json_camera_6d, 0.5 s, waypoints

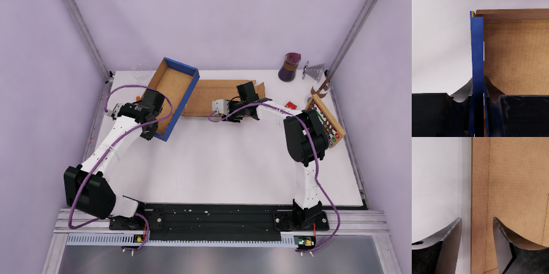R 98 -105 1112, -62 5 78, -1 -100 6, 39. L -222 -18 934, -39 4 92, 42 -88 21, 8. Camera 966, -2 -49 -87
{"right": {"position": [0.098, -0.105, 1.112], "rotation": [-0.783, -0.026, -0.622, -0.011, -0.998, 0.056], "gripper": 0.039}, "left": {"position": [-0.222, -0.018, 0.934], "rotation": [-0.821, -0.468, -0.326, 0.418, -0.883, 0.214], "gripper": 0.008}}

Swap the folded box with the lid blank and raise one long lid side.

{"right": {"position": [0.087, -0.109, 1.128], "rotation": [-0.792, -0.038, -0.610, 0.010, -0.999, 0.049], "gripper": 0.040}, "left": {"position": [-0.222, -0.018, 0.934], "rotation": [-0.821, -0.468, -0.326, 0.418, -0.883, 0.215], "gripper": 0.000}}
